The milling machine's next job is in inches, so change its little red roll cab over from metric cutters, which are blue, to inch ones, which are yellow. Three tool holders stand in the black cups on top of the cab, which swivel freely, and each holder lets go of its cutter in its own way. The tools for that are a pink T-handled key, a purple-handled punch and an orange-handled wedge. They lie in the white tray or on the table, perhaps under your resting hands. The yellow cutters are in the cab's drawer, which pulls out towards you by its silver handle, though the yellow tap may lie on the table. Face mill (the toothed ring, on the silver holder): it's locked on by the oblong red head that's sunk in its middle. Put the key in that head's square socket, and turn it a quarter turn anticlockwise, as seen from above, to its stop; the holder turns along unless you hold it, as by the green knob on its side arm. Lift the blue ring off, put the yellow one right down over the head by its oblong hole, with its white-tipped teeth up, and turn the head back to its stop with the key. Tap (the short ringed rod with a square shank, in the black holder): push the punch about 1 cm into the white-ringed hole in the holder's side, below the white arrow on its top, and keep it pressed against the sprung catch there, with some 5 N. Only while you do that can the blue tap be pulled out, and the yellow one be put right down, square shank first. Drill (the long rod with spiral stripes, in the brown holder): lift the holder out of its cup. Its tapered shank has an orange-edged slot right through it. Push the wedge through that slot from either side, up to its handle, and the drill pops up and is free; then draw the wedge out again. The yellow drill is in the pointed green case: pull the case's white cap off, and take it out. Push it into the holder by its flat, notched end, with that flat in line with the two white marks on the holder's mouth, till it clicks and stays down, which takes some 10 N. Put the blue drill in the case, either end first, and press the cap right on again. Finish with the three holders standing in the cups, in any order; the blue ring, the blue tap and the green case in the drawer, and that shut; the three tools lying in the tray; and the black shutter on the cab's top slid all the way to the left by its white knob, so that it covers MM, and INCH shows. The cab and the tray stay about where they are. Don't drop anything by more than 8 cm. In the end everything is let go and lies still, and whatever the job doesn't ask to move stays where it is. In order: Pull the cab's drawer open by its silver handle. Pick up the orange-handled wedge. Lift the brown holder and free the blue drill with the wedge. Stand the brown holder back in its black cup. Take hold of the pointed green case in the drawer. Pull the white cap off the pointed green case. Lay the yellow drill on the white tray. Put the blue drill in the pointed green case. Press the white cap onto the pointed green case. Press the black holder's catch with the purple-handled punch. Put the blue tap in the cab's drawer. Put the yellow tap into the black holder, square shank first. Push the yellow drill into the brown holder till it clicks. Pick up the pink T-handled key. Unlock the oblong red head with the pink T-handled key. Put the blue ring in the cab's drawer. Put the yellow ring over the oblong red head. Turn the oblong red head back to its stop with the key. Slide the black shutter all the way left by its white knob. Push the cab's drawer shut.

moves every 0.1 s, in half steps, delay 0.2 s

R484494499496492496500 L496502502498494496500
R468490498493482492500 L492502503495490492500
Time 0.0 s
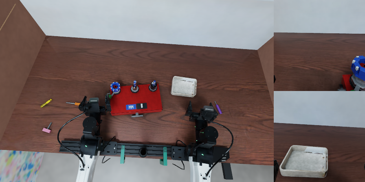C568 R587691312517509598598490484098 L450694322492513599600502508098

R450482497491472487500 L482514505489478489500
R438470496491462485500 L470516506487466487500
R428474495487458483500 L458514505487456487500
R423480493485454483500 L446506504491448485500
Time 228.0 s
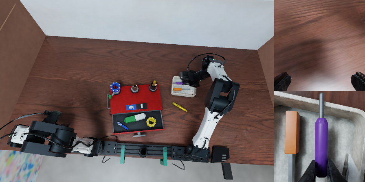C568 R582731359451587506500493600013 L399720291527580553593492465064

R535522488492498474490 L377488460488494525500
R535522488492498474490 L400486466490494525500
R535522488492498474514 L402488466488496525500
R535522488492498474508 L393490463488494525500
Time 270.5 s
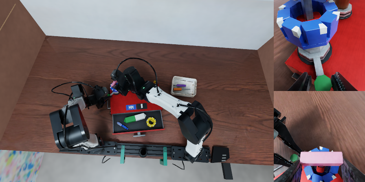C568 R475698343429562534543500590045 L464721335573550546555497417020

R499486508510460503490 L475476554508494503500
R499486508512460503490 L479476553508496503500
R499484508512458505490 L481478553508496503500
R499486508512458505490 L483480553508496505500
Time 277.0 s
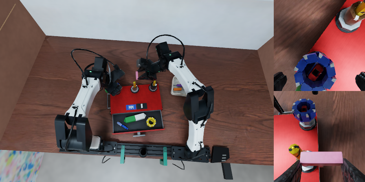C568 R507692355421562499497498600045 L475704342531592525568497427073

R500496502 L490508507497490510500
L492502505499492508500
L492500507500492504500
L492500507502494504500
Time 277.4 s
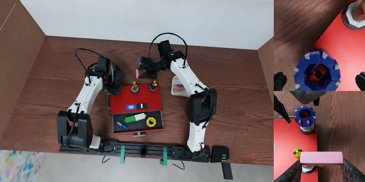C568 R507690354420560500497497600045 L474707342526594524571498430073

L492500505
L492500501
L494502498
L494500498
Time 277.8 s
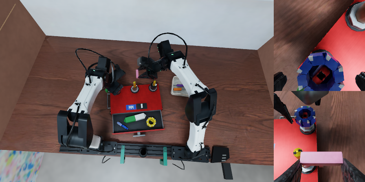C568 R507690354420560500497497600045 L473706343525593525572499431073

L494500498
L494500498
L496500498
hold
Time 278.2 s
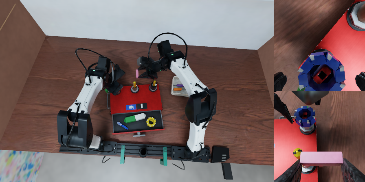C568 R507689354420560500497496600045 L473706343524594525573500431073

hold
hold
L500506496498496500500
L500510494
L499520492498488500500
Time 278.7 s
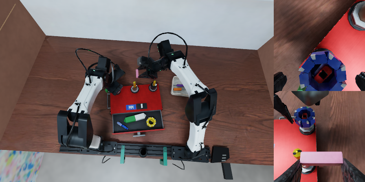C568 R507689355420560500497496600045 L473707343524594526573500432073

L501528492498484500500
L502522494498484500500
L500512496500486500500
L500506498502490500500
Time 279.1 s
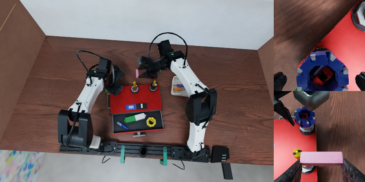C568 R507689355420560500497496600045 L473710342522594526578499437073

L500506496
L502502496
hold
hold
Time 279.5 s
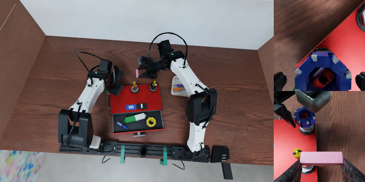C568 R507689355420560500497496600045 L472711342521594527580499441073

hold
L502498498502502500460
L500494500502502500460
L500494500502502500460
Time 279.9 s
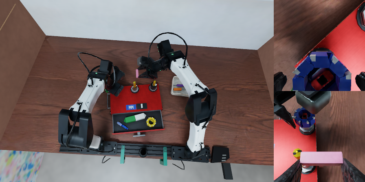C568 R507689355420560500497496600045 L472711342520594526580499441054

L500494500502500500460
L500496500502500500460
L500492504
L500488506
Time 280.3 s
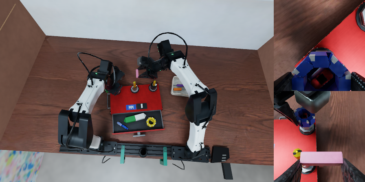C568 R507689355420560500497496600045 L472711342521594527580500441054

L501478510504500500490
L501470512
L501460514
L503452516506500500490
L503448516508500499490
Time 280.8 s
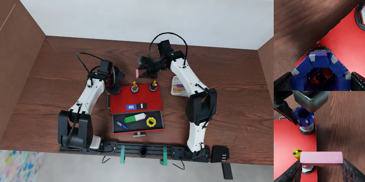C568 R507689355420560500497496600045 L472710342520594526580499441054

L503450514506500500490
L503456508
L504462504502502500490
L515468485502500500490
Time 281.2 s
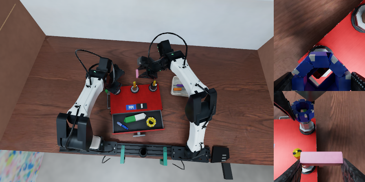C568 R507689355420560500497496600045 L472705342520594527580500441054

L528470472502496498490
L541476453504488498490
L544494435500478498490
L541508427496472500490
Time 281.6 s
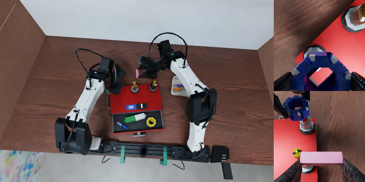C568 R507689355420560500497496600045 L477700337521593529580501440054

L525508454496474500490
L521512457496468500490
L523520448494466502490
L532524436494464502490
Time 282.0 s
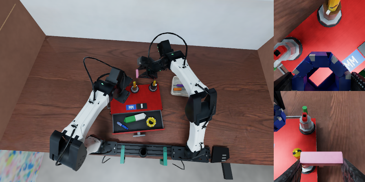C568 R507689355420560500497496600045 L484700326519594530584500446054

L523518452496466502490
L519522455496462502490
L521528449496460506490
L526534438496458506490
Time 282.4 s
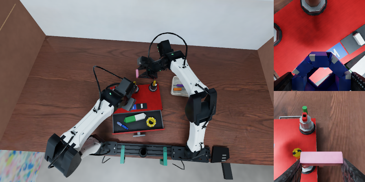C568 R507689355420560500497496600045 L491703316516594529590499456054

L515526455498462506490
L513524457500458506490
L521524455502456506490
L530530444501454508490
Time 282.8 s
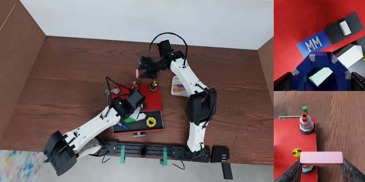C568 R507689355420560500497496600045 L497707306511595530595500467054

L514528465501460508490
L512528467502456506490
L514526469504458506490
L518530463504460506490
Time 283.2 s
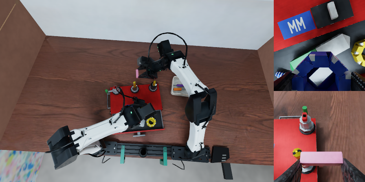C568 R507689355420560500497496600045 L503710296506595530598500482054

L514526471504462506490
L507514488506470504490
L504514496506474502490
L504516500506478502490
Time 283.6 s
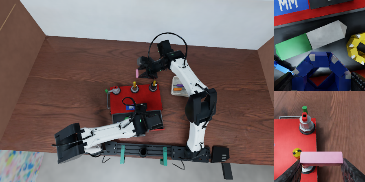C568 R507689355420560500497496600045 L507715289500595530600501496054

L500522498504482504490
L498526500504484506490
L496526500504486506490
L494528498503488508490
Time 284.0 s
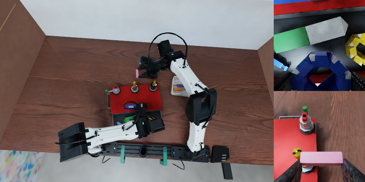C568 R507689355420560500497496600045 L508716288499595531600499504054

L496524504504490504490
L497524508504492500490
L495518508504494504490
L491512509502494506490
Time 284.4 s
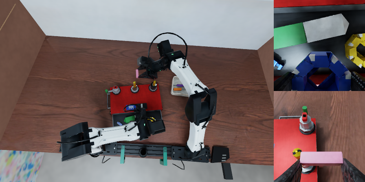C568 R507689355420560500497496600045 L509719287500595532600497508054

L493508509502496506490
L493508509502496506490
L493508509502496506490
L493508509502496506490
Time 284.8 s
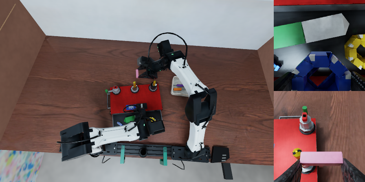C568 R507689355420561500497496600045 L509719287500595532600497509054

L492508507502498506490
L494506504502498506490
L496504504
L498502502
hold
